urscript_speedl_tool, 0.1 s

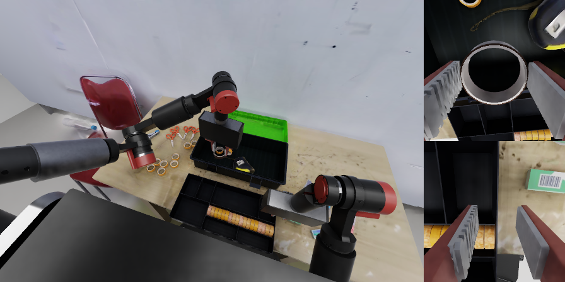R 207 577 158, 5 99 13, 95 0 -31, 29. L 24 536 382, 1 100 0, 90 0 -44, 47. Base. Head 18 52. Camera 660, -1 78 62, 100 1 0

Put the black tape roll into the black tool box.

speedl(in_tool([0.000, 0.000, 0.000, 0.00, 0.00, 0.00]), a=5) # right
rq_move(151) # right
speedl(in_tool([0.000, 0.002, 0.055, 0.00, 0.00, -0.02]), a=5) # left
rq_move(243) # left
set_base([0.000, 0.000, 0.00])
set_head([0.00, 0.00])
